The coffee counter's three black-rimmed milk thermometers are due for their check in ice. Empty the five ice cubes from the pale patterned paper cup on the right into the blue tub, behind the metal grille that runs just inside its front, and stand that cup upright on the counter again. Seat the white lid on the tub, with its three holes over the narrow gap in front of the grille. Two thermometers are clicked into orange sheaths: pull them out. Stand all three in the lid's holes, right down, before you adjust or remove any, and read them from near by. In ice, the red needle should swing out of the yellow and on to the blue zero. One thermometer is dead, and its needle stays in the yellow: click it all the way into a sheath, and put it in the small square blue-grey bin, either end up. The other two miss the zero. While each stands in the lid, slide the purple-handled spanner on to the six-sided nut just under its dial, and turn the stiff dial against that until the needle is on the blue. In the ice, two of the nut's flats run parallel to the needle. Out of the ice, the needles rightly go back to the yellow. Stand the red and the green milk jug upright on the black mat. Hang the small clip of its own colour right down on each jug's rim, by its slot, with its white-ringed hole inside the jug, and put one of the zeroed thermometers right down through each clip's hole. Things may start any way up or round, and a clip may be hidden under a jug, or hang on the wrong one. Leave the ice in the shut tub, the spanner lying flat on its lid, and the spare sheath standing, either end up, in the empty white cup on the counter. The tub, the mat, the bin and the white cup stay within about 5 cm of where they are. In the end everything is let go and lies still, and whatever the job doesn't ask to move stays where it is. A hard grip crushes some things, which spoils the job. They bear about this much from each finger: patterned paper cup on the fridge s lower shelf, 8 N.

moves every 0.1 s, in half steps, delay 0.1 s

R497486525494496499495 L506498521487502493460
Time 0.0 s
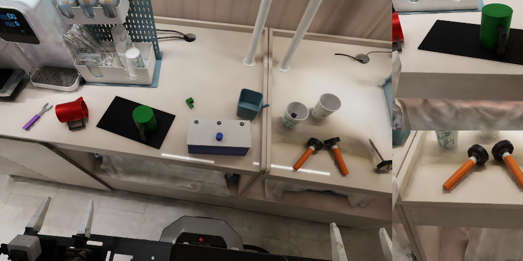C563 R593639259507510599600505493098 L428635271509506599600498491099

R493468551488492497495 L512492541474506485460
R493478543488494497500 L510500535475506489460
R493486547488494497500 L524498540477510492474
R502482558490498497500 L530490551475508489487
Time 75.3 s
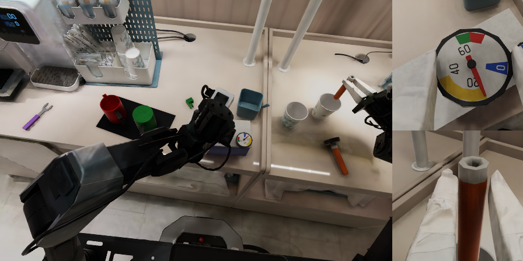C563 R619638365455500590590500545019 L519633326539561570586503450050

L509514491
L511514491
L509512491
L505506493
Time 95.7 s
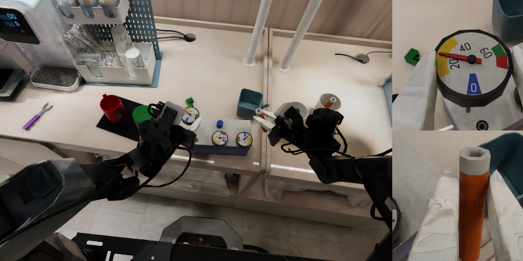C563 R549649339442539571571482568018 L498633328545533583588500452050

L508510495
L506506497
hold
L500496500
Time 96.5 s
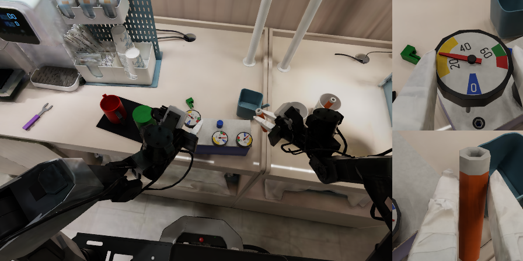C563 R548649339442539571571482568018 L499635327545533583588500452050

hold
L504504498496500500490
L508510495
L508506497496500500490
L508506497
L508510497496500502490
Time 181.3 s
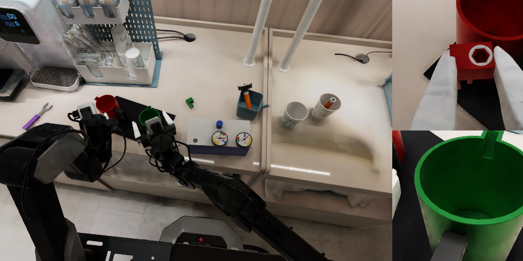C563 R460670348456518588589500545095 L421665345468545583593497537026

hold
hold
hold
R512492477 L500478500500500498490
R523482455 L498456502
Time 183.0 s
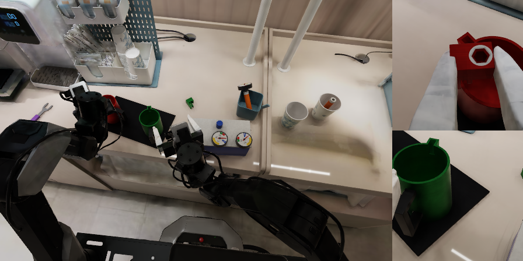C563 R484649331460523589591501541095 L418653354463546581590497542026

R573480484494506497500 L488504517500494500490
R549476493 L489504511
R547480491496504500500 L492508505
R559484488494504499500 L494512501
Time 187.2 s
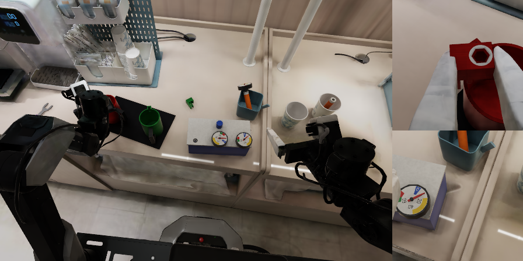C563 R559625316481543588598500521095 L416656356459546579589502546026

L504500502
L506500501
L506500499
L504500500
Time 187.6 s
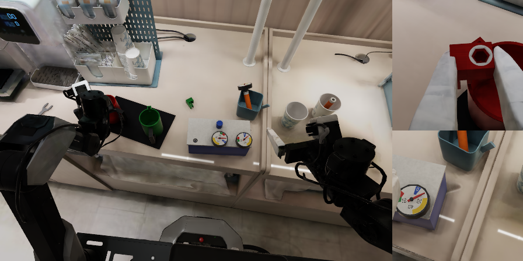C563 R559625316482543588598500521095 L416656356458545579589504545026

L504498502
hold
hold
hold
hold
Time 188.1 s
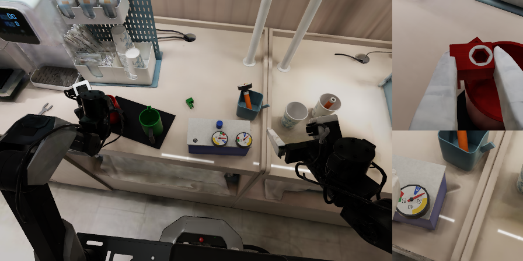C563 R559625316482543588598500521095 L416656356458545579589504545026

hold
L502506500
L502510500498500502490
L502516500
L502516500
L500514498
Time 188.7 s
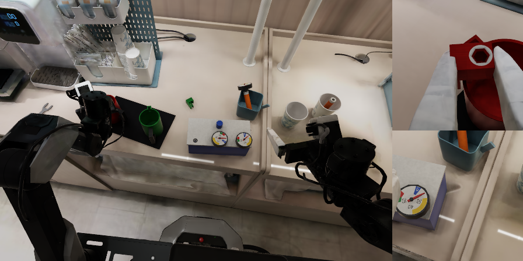C563 R559625316482543588598500521095 L417658357458545579589505545026

L500514498
L500516498
L500514500
L500514498
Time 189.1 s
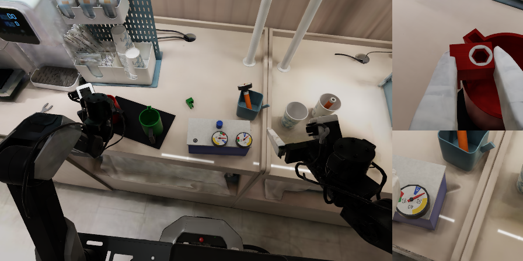C563 R559625316482543588598500521095 L417660357458545579589505545026

L500514500
L500512498
L500514498
L500514498
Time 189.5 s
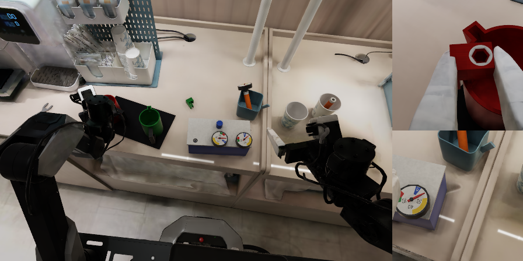C563 R559625316482543588598500521095 L417662357458545579589505545026

L500514498
L500510498
L500506498
L500506498
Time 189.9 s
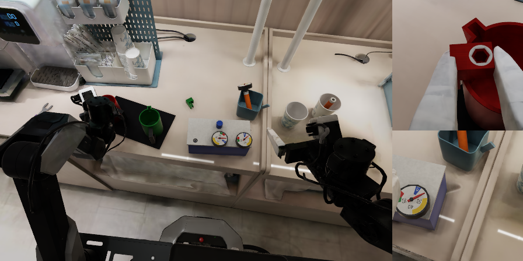C563 R559625316482543588598500521095 L417663357458545579589505545026

L500506498
L500506498
L500504498
L500504498
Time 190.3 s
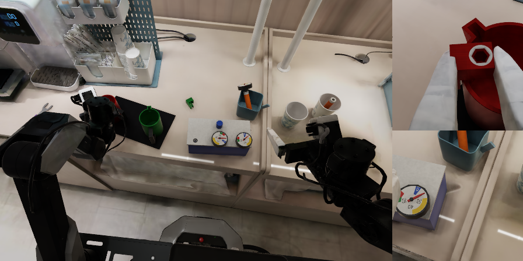C563 R559625316482543588598500521095 L417663357458545579589504545026

L500504498
L500504498
L500504498
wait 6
L500502500500500500520
L500502500500500500520
L500500500500500500516
L501484508
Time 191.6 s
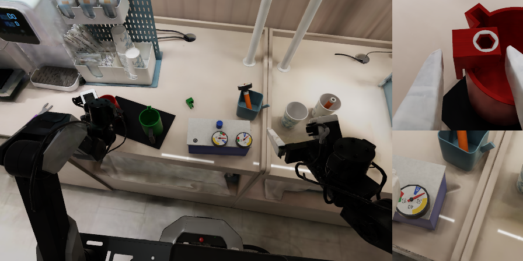C563 R559625316482543588598500521095 L416666356458547578589506545044

L501484506
L500490504
L500490504
L510468485
L522448463
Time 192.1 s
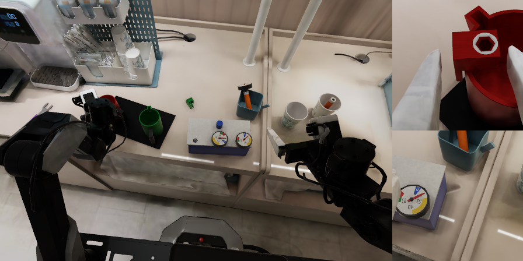C563 R559625316482543588598500521095 L417664355458546578589506545045

L541436471500512498513
L551442488496522498513
L557466506492528501507
L566482519492534501500
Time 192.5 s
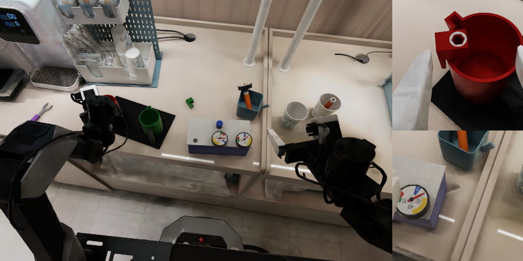C563 R559625316482543588598500521095 L426653352468549581594507533057

L569496521490536501500
L566500519488536501500
L569498521488538501500
L569498521488538503500
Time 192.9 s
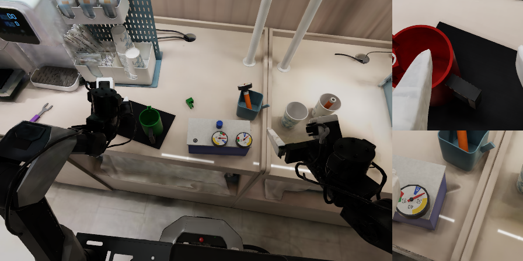C563 R559625316482543588598500521095 L440652356490555583599509506057

L567502521488536503500
L567506521488536501500
L567508521488536501500
L567508521488536501500
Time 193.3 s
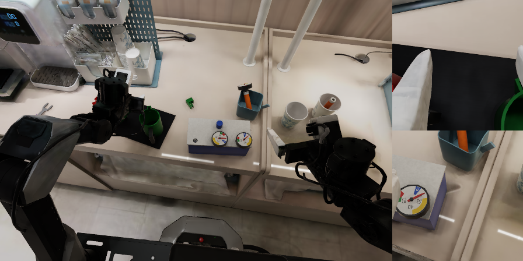C563 R559625316482543588598500521095 L454652360511562578597510478057

L569512521488536501500
L567516521488536501500
L567526521486536501500
L567530521486536503500
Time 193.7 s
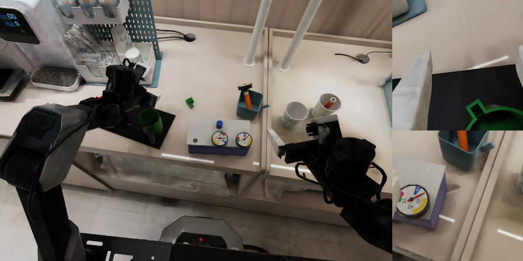C563 R559625316482543588598500521095 L466654363529567569589508455057

L567538521488536503500
L566542519488534501500
L542534514492520501500
L538538512492520501500
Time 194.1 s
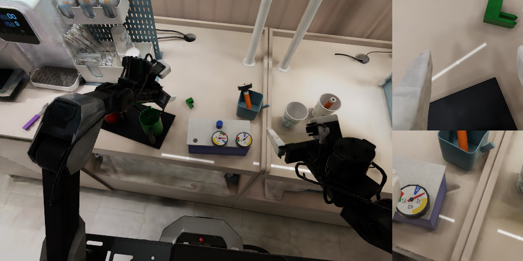C563 R559625316482543588598500521095 L479660367543572554575505434057

L543542511490526501500
L542542516492522501500
L533546509492516503500
L525538505494514501500
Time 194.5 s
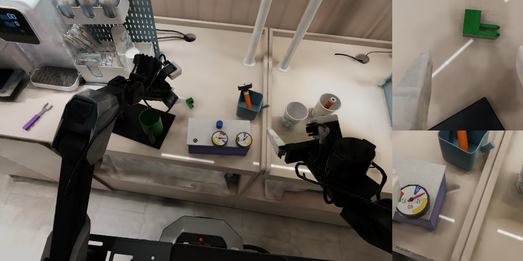C563 R559625316482543588598500521095 L486666369549575544565502424057

L521530506496512500500
L515526504496508500500
L514522502496506500500
L512520503498506500500
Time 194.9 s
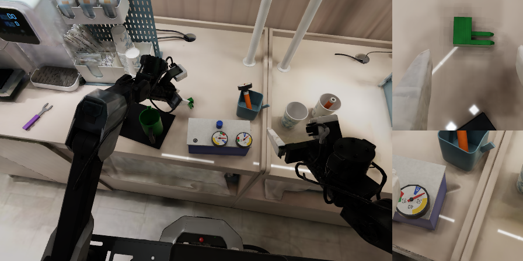C563 R559625316482543588598500521095 L490670370552576539559500420057

L512518503498506500500
L510520501496506500500
L510520501496506500500
L506518499
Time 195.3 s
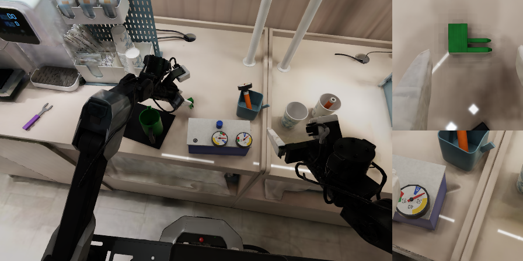C563 R559625316482543588598500521095 L492673371554576535556499417057

L504512500
L502508498
L502506498
L502506498
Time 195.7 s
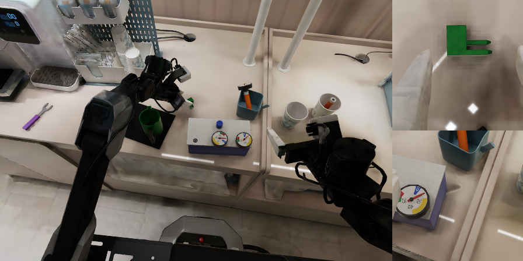C563 R559625316482543588598500521095 L493674371554577535556499417057

L502506498
L500506498
L500504500
hold
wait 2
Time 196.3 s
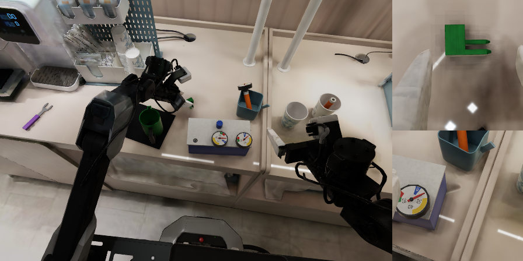C563 R559625316482543588598500521095 L493675370554577534555499417057

hold
hold
R476494517507490493460 L502528502500502500500
R451488533512478485460 L504560502
R457494531509482489466 L504560500
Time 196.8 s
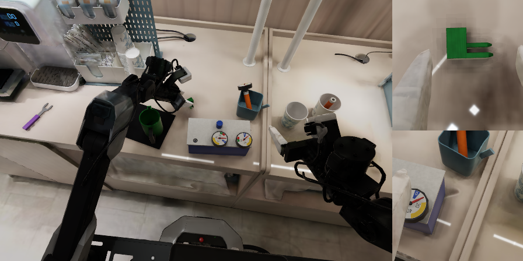C563 R556623319478540589596493527061 L493677372555576536555500416057

R455494531511482487485 L508554499
R444488536516474482495 L517538512
R456490525513482491500 L513520513
R458498525513484489500 L507510505502498500460
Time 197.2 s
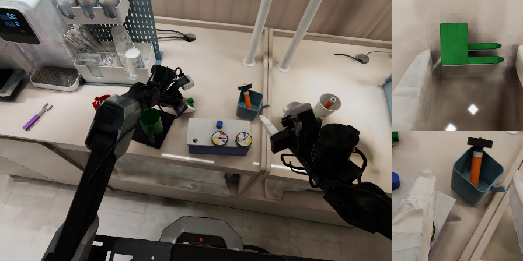C563 R547621325469535589590482539047 L495686372555577534554499416057

R445494530518476480500 L500502502502498502460
R431492536520474480500 L498500500500500502460
R433496535520476482500 L500500498500500500462
R433494531524474481500 L500498498500500500462
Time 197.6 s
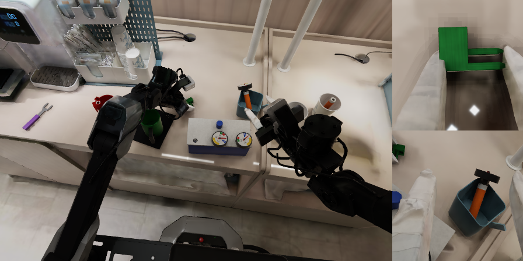C563 R538620330461529587580465548047 L495687372554577534554499416039

R435496529524476481500 L498498500500500500462
R440500523522478484500 L498470500
R446500520521480486500 L498440498498498500490
R455502515517486488500 L498426504
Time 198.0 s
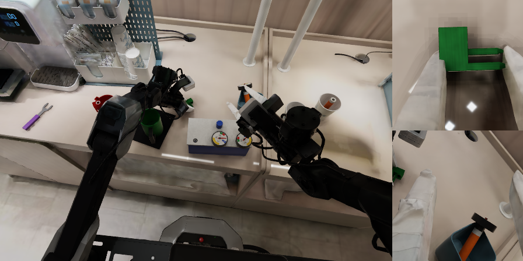C563 R525619336449520584564444553047 L495685371553579531554496416039

R451502515521484486500 L496422504497490492490
R439502515526480483500 L490432497489482489490
R437506515528480483500 L483452488481478488490
R437508513528480483500 L478458486479474488490
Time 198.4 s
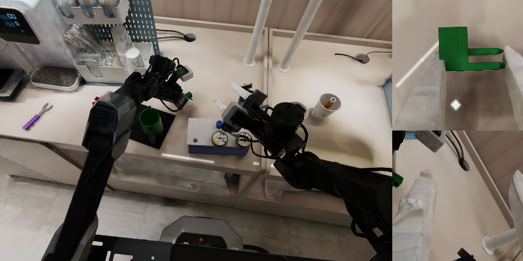C563 R514619339441512580550428548047 L494673369554578531563486423039

R439508511530480483500 L474462487477472488490
R439508509531482485500 L476464484474474487490
R440512504531482485500 L478464486476474486490
R440514500533482484500 L476462486476472486490
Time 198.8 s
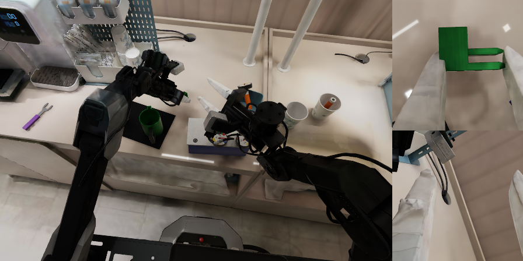C563 R503620341431503573533413535047 L490667365555579526575467442039

R443516498533484486500 L478460486476472486490
R445518496533484486500 L476460486476472486490
R445520494533486486500 L476464486476472486490
R447520492535486488500 L476464484477472488490
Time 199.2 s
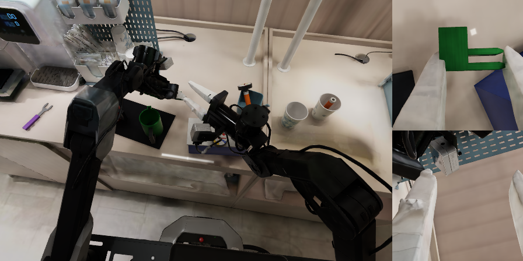C563 R494623341425495566522404518047 L487662362557578523580453463039

R448520487535486488500 L478462484477472488490
R450524487535486488500 L478462484478474486490
R452524483535488490500 L476462484478474486490
R454526481535488490500 L474464485476472486490
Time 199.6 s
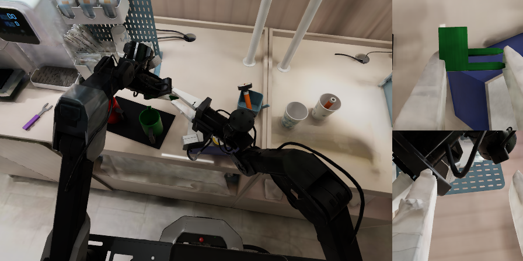C563 R484626338418487556512401494047 L484656358560577521580441489039

R455528477537488490500 L476464484476472486490
R459526476537490492500 L478464484476472486490
R461530474535490492500 L478464484476472486490
R461532470538490494500 L478464484476472486490
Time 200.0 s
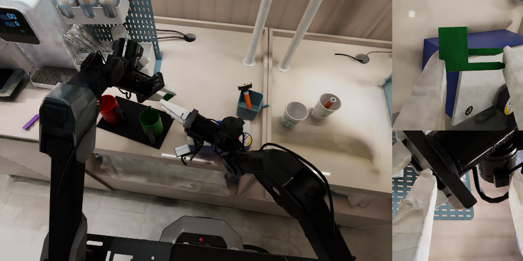C563 R475632334413478544505407464047 L480649354563575518572434521039

R476520480522494498500 L476464484476472486490
R489510491 L476462482476474486490
R498498496 L476464482477474488490
R500492498 L476464484477472488490
